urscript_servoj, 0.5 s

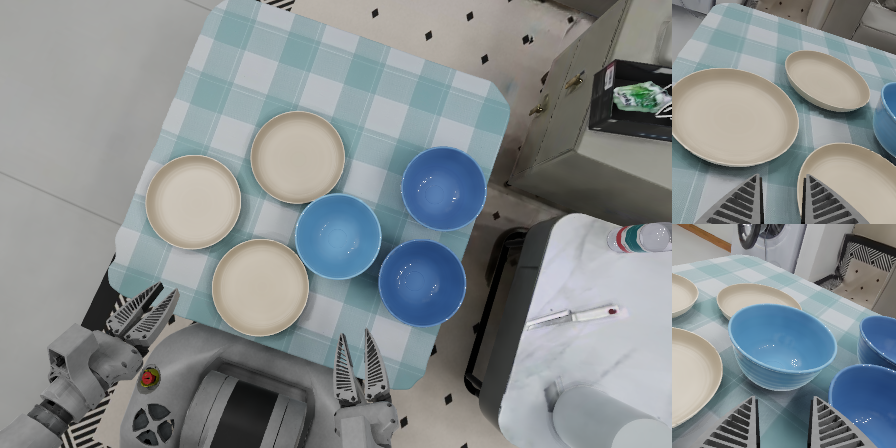R joints -94 -24 8 -162 -1 -52 23, 412 -147 150, 79 35 -51, 52 -83 23, 38. L joints 90 -5 -25 -168 -45 79 9, 376 211 131, 77 -18 -61, 1 -96 29, 29. Camera 526 -60 976, 9 2 -100, 32 -95 1
servoj([-1.6411, -0.4238, 0.1391, -2.8258, -0.0196, -0.9041, 0.3976]) # right
rq_move(175) # right
servoj([1.5740, -0.0849, -0.4321, -2.9360, -0.7903, 1.3806, 0.1629]) # left
rq_move(193) # left

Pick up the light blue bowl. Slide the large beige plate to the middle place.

servoj([-1.1392, -0.7279, -0.0648, -2.6484, 0.0508, -1.0734, 0.6184]) # right
rq_move(172) # right
servoj([1.3752, 0.3810, -0.4427, -2.5296, -2.0171, 1.1571, 1.1145]) # left
